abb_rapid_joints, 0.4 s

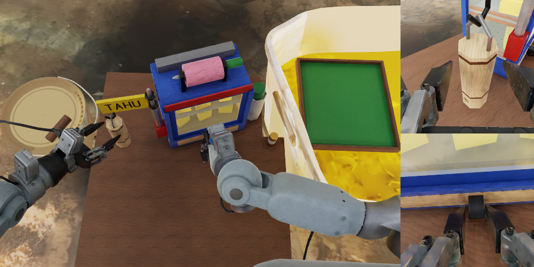R joints -23 68 -49 101 84 -24 64, 484 67 26, 63 21 -75, 32 -95 0, 24. L joints 132 -15 -66 -110 -61 -9 20, 438 316 174, 74 -54 -41, -59 -80 0, 55. Camera 94 79 969, 40 1 -92, 4 -100 0
T_ROB_R: MoveAbsJ [-22.9,67.7,-49.2,100.8,84.0,-23.6,63.9], vmax, fine, tool0;
T_ROB_R: g_MoveTo 23.7;
T_ROB_L: MoveAbsJ [132.4,-14.9,-65.8,-109.8,-61.3,-8.8,19.7], vmax, fine, tool0;
T_ROB_L: g_MoveTo 54.9;

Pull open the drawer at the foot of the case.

T_ROB_R: MoveAbsJ [-21.4,67.5,-50.9,100.7,85.0,-22.2,64.2], vmax, fine, tool0;
T_ROB_R: g_MoveTo 0.0;
T_ROB_L: MoveAbsJ [134.6,-22.1,-71.7,-111.2,-58.8,-6.3,25.2], vmax, fine, tool0;
T_ROB_L: g_MoveTo 56.0;
